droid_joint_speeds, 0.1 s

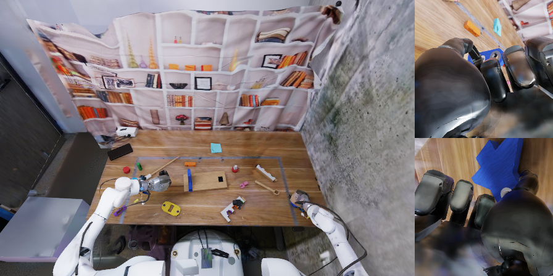R joints -99 -66 28 -95 -81 22 -1, 420 -569 31, 13 -30 -94, -91 -42 1, 67, tips 36 -128 242, 37 -209 241, 36 -146 143, 59 -145 137, 72 -151 119. L joints 58 70 0 -115 121 -34 42, 519 256 186, 83 4 -55, 5 -100 0, 0, tips -34 172 214, -38 179 217, -21 159 126, 2 160 127, 18 171 111. Camera -65 37 1289, 62 -3 -78, -2 -100 2

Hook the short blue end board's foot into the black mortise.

[0.07, -0.01, -0.10, 0.06, -0.01, -0.03, -0.02, 0.26, 0.000, 0.000, 0.000, 0.000, 0.000, 0.000, 0.000, 0.000, 0.000, 0.000, 0.000, 0.000, 0.000, 0.000, 0.000, 0.00, 0.00, 0.00, 0.00, 0.00, 0.00, 0.00, 1.00, 0.000, 0.000, 0.000, 0.000, 0.000, 0.000, 0.000, 0.000, 0.000, 0.000, 0.000, 0.000, 0.000, 0.000, 0.000]
